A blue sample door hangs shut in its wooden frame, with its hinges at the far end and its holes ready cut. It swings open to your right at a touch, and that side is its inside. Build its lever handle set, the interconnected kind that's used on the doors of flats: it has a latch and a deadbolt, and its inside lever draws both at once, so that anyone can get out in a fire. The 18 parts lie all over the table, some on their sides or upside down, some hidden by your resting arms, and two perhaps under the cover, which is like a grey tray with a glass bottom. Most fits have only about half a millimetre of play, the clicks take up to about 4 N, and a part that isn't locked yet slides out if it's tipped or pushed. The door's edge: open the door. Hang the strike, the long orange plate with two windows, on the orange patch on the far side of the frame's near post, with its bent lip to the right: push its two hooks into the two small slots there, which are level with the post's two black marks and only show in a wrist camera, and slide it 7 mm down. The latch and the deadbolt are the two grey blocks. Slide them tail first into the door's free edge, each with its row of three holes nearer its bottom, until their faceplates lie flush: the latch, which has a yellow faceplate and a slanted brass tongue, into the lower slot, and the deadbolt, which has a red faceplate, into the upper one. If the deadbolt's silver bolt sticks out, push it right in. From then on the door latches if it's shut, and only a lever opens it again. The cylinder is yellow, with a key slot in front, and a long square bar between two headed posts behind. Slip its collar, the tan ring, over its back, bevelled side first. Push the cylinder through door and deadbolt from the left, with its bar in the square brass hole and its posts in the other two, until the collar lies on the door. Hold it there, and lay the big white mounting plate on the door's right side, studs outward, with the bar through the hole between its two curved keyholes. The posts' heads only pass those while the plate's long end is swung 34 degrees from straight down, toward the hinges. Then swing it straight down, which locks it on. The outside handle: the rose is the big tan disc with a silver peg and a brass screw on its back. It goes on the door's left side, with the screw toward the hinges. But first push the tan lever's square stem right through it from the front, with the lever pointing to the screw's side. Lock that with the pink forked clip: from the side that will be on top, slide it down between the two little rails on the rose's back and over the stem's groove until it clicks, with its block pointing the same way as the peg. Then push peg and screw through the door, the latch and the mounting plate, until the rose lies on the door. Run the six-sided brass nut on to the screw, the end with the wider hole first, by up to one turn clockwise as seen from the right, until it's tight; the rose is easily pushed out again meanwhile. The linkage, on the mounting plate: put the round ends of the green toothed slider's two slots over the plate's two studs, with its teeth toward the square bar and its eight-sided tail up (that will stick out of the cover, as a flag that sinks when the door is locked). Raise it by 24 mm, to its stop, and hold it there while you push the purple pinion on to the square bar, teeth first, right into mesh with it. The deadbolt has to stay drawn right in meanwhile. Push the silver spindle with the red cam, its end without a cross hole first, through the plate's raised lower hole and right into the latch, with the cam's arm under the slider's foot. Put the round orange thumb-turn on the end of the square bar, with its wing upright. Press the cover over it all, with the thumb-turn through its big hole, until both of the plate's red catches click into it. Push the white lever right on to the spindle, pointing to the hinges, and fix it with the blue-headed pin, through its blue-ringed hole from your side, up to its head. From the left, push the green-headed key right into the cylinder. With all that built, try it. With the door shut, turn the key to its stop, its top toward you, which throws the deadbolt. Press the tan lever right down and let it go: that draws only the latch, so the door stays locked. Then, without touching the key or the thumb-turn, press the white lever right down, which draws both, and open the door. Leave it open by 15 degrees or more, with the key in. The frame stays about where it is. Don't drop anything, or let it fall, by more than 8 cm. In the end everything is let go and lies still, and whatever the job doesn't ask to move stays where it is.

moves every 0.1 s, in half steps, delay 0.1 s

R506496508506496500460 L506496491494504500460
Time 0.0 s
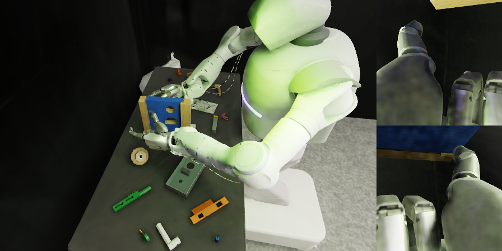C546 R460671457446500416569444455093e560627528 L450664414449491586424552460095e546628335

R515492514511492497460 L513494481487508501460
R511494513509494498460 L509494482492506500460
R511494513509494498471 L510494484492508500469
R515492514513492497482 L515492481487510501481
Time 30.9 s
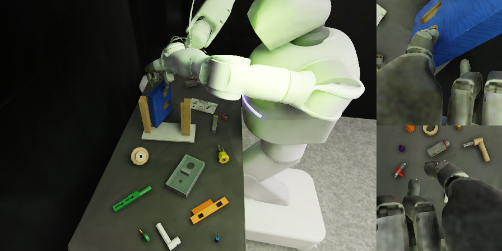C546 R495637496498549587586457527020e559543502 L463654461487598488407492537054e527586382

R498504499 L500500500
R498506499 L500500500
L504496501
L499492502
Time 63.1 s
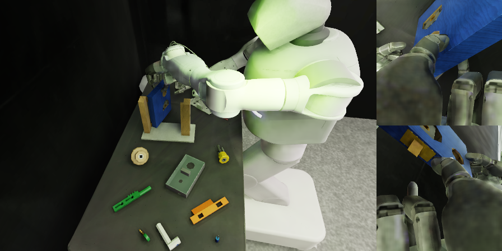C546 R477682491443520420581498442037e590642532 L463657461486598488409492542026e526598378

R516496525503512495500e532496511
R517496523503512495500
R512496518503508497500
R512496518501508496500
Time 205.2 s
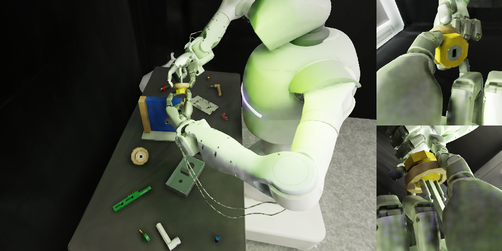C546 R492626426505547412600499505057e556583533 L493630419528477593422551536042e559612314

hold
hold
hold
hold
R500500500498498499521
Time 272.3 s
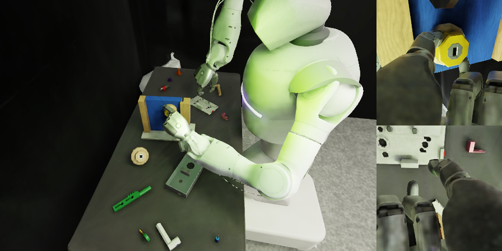C546 R523676482513595530597482514029e552546493 L478666428457540581430429497043e566647335

R497524495507466512500
R495524497509468513500e475526491
R495526497509470513500e477530500
R499516498504482507500
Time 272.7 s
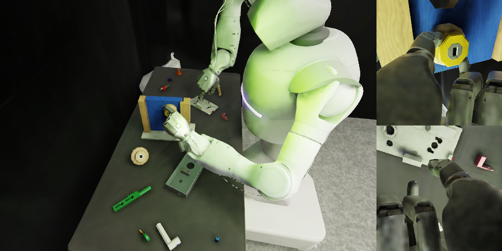C546 R522680481498593536593489535029e548550489 L478666428457540581430429497043e566647335

R499514498504484507500
R495518497508482510500
R497520497508482510500e483528516
R499512498505488505500e494518540
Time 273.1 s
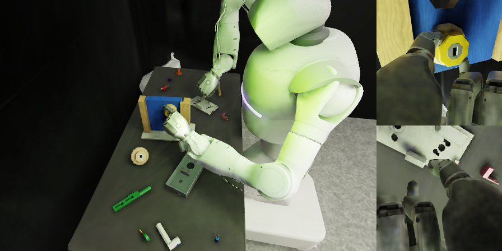C546 R521685480484590540587493549029e544555486 L478666428457540581430429497043e566647335

R498510499503492505500
R496514499504488507500
R499514498504486507500e518554652
R499512498504488507500e534568693
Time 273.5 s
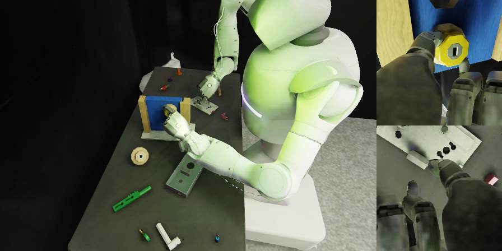C546 R520687480477588541582495557029e542560493 L478666428457540581430429497043e566647335

R495510505502494509500e532560630
R498508501
R498506499501496502500
R498508499503492505500e509524529
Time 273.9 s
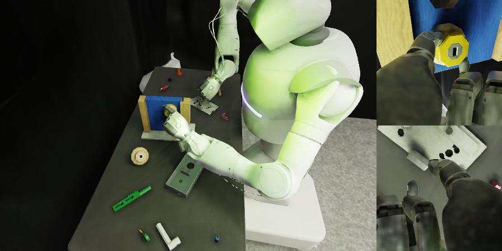C546 R520689480471586542579497561029e546569516 L478666428457540581430429497043e566647335

R498508499503492505500e512528534
R500508500501494502500
R499508498501494502500
R499508498503494505500e511526528
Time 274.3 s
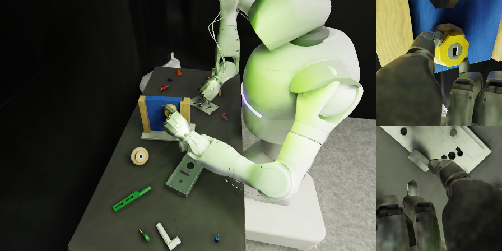C546 R519691480466584542576498565029e548573521 L478666428457540581430429497043e566647335

R498506499503494505500e517532538
R499506502501496502500
R498506499501494502500
R499508498501494502500e514526526
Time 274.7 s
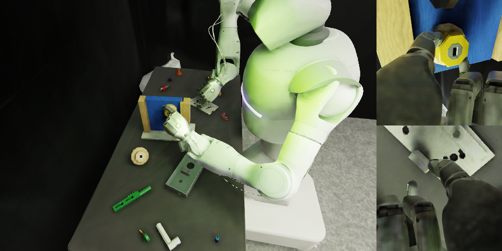C546 R519692480462582542573499568029e549578525 L478666428457540581430429497043e566647335

R499508498503494503500e520534534
R499508502503494505500
R500506500501494504500
Re509514513
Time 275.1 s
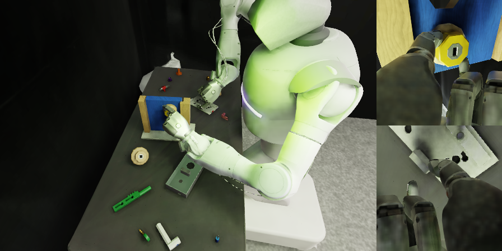C546 R518694480458580541570500572029e551582529 L478666428457540581430429497043e566647335

Re511512513
hold
hold
hold
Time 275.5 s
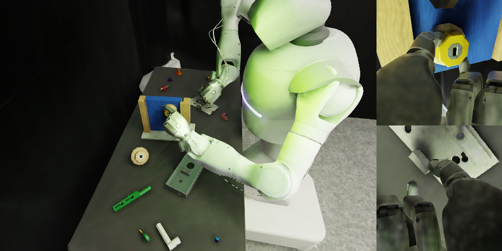C546 R519694480457580541569500572029e552584530 L478666428457540581430429497043e566647335

R495510505
R489520510
R494514507
R494514507e514520516
R491518510e514526518
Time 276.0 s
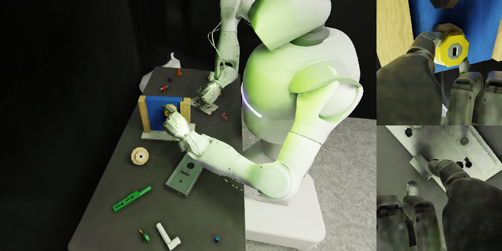C546 R517697481457580541569500572029e552586530 L478666428457540581430429497043e566647335

R496514509
R494512507
R492516508
R494514507
